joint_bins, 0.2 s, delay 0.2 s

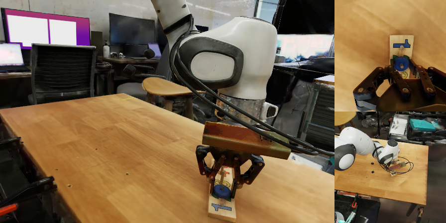R joints -21 36 -10 -115 13 150 -74, 509 -310 24, 0 1 -100, -56 83 1, 38. Camera 120 -511 332, 67 67 -32, 73 -68 8

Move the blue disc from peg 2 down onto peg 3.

129 121 126 127 126 122 129 1
